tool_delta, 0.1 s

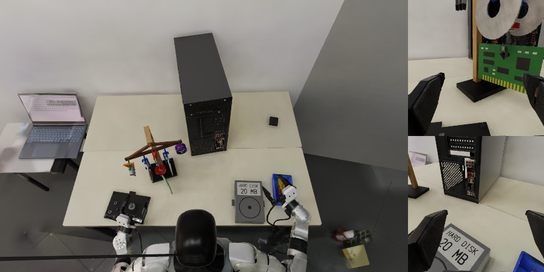R 256 962 365, -53 8 85, 85 -4 53, 81. L -316 1030 315, 30 -20 93, 95 -1 -30, 81. Camera 1147, -2 85 53, 100 3 0

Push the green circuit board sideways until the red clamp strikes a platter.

R500500500500500500501 L499494495502498501501
